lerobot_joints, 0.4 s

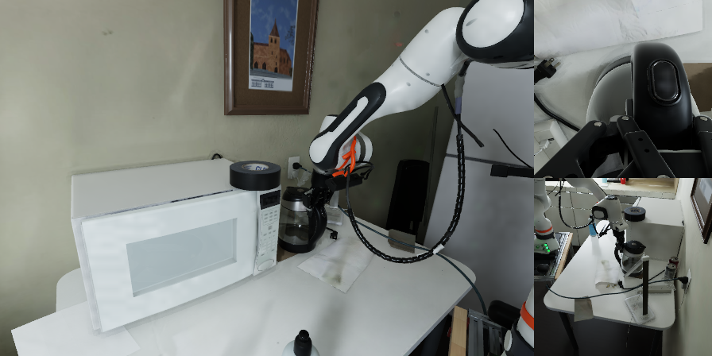R joints -13 17 -9 -125 5 152 -9, 562 -233 168, 15 -5 -99, 30 95 0, 41. Camera 191 545 551, 58 -76 -30, -79 -61 4
{"j1.pos": -13.1, "j2.pos": 16.5, "j3.pos": -9.3, "j4.pos": -124.6, "j5.pos": 4.9, "j6.pos": 151.6, "j7.pos": -9.4, "grip.pos": 47}

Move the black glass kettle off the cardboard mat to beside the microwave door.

{"j1.pos": -12.4, "j2.pos": 8.5, "j3.pos": -9.9, "j4.pos": -125.5, "j5.pos": 2.9, "j6.pos": 148.4, "j7.pos": -7.9, "grip.pos": 1}
